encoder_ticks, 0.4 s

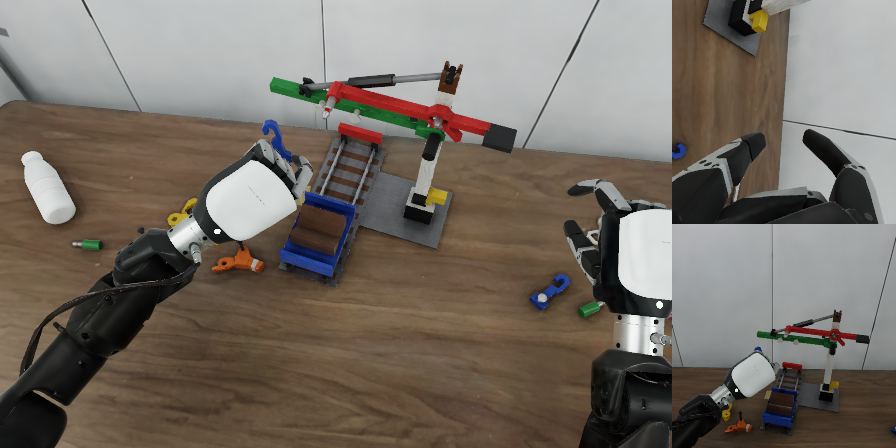R joints -13 -17 -17 -6 -61 -10 6, 526 -300 186, 74 27 -61, 62 7 78, 31, tips -9 129 179, -6 181 173, -12 129 110, -34 125 105, -51 127 109. L joints -32 25 -30 12 109 -4 24, 575 79 156, 86 -6 -51, 12 -95 30, 22, tips 52 135 169, 48 178 163, 41 132 105, 62 128 97, 78 128 96. Camera 170 -50 759, 46 6 -88, 12 -99 -1
1900,1859,1860,1979,1358,1937,2121,31,-9,129,179,-6,181,173,-12,129,110,-34,125,105,-51,127,109,1684,2331,1710,2179,3293,2007,2316,22,52,135,169,48,178,163,41,132,105,62,128,97,78,128,96

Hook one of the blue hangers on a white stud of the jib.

1900,1859,1860,1979,1358,1937,2121,35,-9,130,178,-6,180,173,-12,129,110,-34,125,105,-51,127,109,1605,2337,1647,2277,3383,2040,2479,0,52,135,169,48,178,163,41,132,105,62,128,97,78,128,96
